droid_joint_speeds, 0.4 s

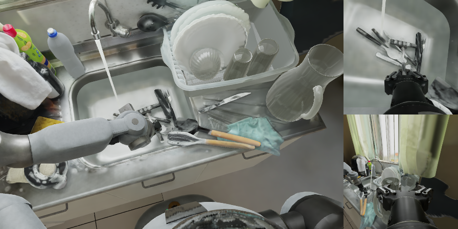R joints -129 35 120 88 55 -24 -79, 304 -578 453, 83 48 -27, 51 -86 2, 102. L joints 165 56 -93 -108 -161 -11 -46, 403 -2 25, 22 -26 -94, 23 -92 31, 15. Camera 89 24 977, 36 -10 -93, -27 -96 0

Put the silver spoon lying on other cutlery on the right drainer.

[0.00, 0.00, 0.00, 0.00, 0.00, 0.00, 0.00, 0.00, -0.14, -0.18, -0.06, 0.03, -0.25, 0.64, -0.03, 1.00]
